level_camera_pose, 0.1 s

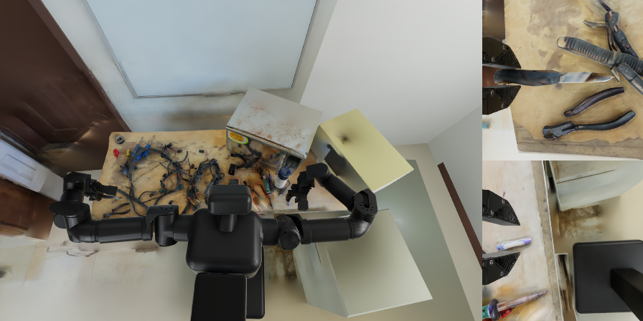R 330 1257 409, -5 100 -6, -99 -5 10, 36. L -787 1244 423, -27 96 9, -11 6 -99, 23. Camera 1329, 2 88 47, 100 -2 0
R582814352495600494401495510036 L303811356473596509489506401023

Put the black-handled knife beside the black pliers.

R581816352498600497400498493035 L301821355473596507490504401000
